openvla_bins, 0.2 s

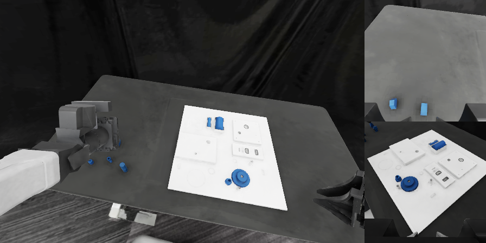R 367 202 414, -58 -12 80, 74 -50 46, 30. L -242 67 540, -5 -18 98, 100 1 5, 38. Camera 548, 5 -61 -79

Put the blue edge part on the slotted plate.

128 128 128 128 128 128 103 128 127 131 130 129 129 130
